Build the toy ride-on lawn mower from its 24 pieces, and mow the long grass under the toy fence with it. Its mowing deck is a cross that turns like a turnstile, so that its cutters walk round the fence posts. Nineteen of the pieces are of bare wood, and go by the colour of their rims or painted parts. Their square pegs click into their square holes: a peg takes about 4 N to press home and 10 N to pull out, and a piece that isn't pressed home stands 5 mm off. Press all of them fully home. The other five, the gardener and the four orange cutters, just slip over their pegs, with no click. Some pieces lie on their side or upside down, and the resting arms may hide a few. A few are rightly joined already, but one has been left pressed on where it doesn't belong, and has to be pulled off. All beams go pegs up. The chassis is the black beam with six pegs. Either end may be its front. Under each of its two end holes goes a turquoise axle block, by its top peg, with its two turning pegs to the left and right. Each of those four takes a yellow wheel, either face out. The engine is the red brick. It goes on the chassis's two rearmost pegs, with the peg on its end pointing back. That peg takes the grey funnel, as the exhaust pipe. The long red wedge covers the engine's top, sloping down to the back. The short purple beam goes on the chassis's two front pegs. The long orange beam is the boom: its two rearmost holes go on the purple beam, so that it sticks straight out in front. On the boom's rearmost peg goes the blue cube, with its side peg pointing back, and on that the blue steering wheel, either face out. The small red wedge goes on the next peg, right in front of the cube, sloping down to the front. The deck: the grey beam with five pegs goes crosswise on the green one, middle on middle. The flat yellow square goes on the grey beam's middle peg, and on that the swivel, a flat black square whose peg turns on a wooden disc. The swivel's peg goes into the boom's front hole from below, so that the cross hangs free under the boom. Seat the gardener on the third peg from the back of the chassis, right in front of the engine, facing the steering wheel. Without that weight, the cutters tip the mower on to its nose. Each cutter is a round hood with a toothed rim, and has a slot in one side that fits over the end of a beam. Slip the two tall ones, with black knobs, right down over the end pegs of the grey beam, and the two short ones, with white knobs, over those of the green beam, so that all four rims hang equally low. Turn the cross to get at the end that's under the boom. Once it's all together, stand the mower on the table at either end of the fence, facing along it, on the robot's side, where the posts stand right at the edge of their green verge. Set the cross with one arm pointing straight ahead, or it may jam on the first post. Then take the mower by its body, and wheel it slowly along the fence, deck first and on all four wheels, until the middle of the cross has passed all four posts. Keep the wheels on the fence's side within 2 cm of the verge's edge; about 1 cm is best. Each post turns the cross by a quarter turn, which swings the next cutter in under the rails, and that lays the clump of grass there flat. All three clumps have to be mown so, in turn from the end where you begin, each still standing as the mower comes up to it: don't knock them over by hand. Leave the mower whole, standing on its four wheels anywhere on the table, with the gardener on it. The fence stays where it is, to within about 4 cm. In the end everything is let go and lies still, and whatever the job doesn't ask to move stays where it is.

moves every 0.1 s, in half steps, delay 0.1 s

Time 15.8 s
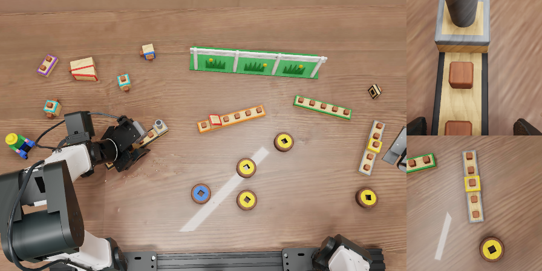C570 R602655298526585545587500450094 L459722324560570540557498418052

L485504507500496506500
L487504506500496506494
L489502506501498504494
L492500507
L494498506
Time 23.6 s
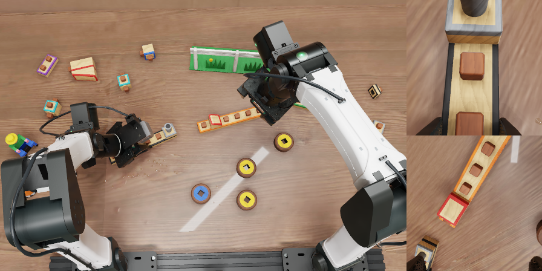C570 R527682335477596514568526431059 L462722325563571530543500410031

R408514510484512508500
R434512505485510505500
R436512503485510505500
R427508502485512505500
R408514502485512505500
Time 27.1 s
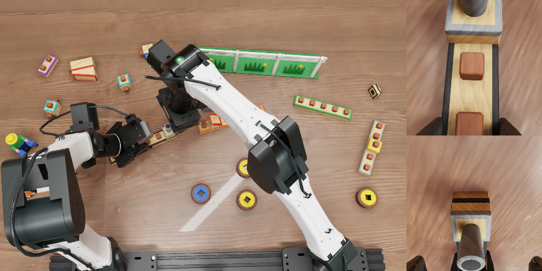C570 R480706333478597488544499410059 L462722325563571530543500410031

R499492503
R499492503
R499492503
R499492503
R499492503
R499494503
R499494503
R499494503
R501494502
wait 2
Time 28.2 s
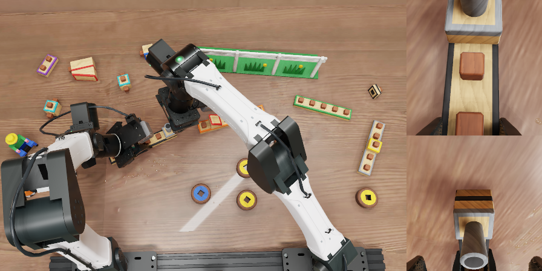C570 R480705333477597489544500410059 L462722325563571530543500410031

hold
R496520493
R489542485497498499500
R494538481496498495500
R496538482
R499548490497502497500
R505546490496502495500
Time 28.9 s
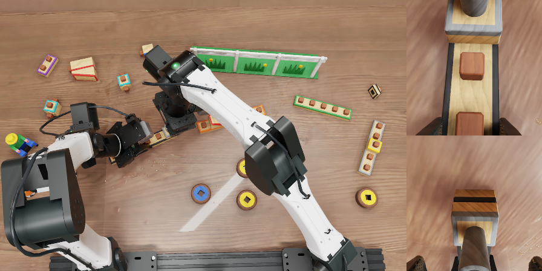C570 R478711332476597489545501411059 L462722325563571530543500410031

R506542487494502494500
R502540487494502496500
R501546485494502496500
R504548482494502494500
R505542484494500494500
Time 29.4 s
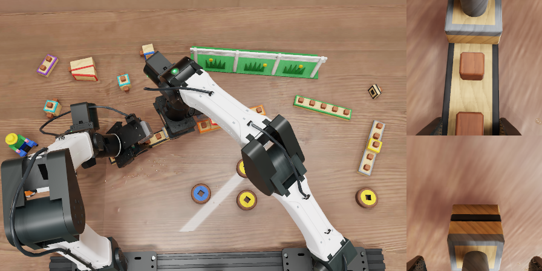C570 R477715331476597489545501410059 L462722325563571530543500410031

R506534485494500494500
R504530488494500494500
R506528494496502495500
R504524501497502497500
R506522504499504498500
R506520506
R508522504499502498493
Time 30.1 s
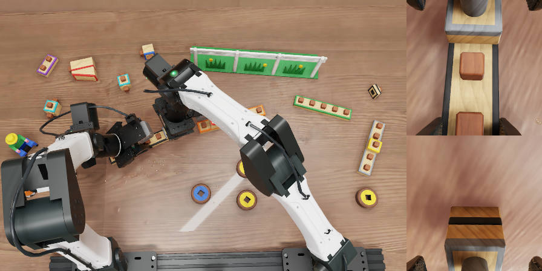C570 R476716332475596490544502410059 L462722325563571530543500410031

R511522501497502497493
R513522500496502495500
R514522497496502495500
R512522498496502495500
R511522496496502495500
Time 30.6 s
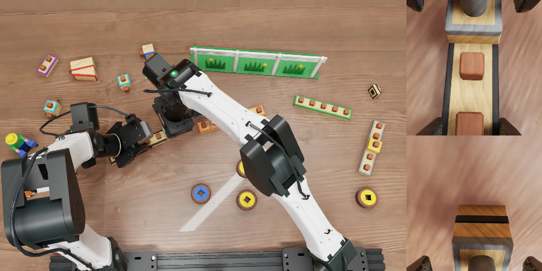C570 R476716332475596490544502410052 L462722325563571530543500410031

R508516497497502497494
R506514498497502499494
R503510501
R503506501
R503502503
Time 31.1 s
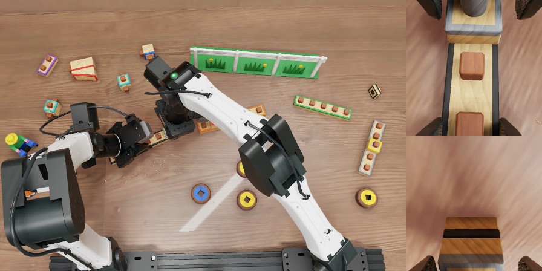C570 R477718331476597489544501410047 L462722325563571530543500410031

hold
R503502503499500498494
R501502502499500498494
hold
R497492503
R495486504
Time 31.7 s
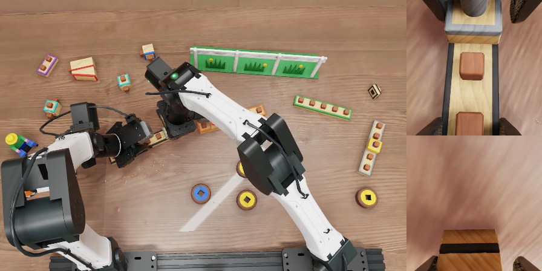C570 R478720331477597488544499410042 L462722325563571530543500410031

R495486504
R496488501503500501460
R498492501503500501460
R499496498501500502471
R499496498501500502471
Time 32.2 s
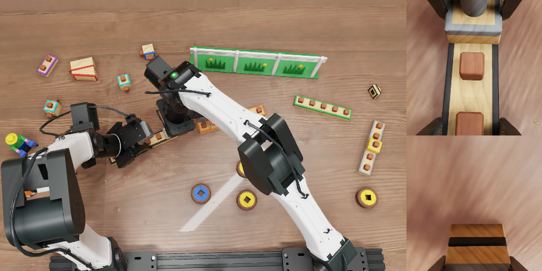C570 R477719332477597489543500410031 L462722325564571529542499409031

R499496498500500500471
R501496497
R499496498
R499496498
R499496498
R501496497
R499496498
R500496500
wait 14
R496492501501500504490 L492520488492498507490
R494484502 L485542475484496514490
R484462503498498511490 L477562463478494522490
R475442506495498516490 L472576455471492527490
R471438508496498518490 L469580451470490529490
R458434512505496521490 L459590448467490534490
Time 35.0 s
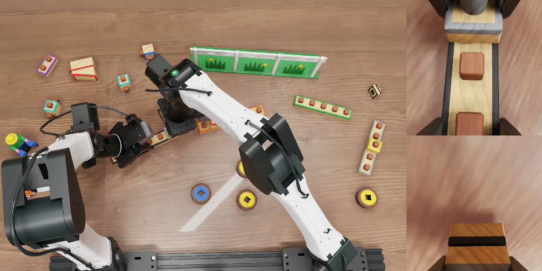C570 R477714332476596487543499410031 L463723324565570529542498409031

R457448510510496518490 L460590446467490532490
R469462508513496508490 L459594442465488535490
R473466507513496506490 L459596440464488536490
R476470504512496504490 L457598441464488536490
R479472507516498509490 L457598441464488536490
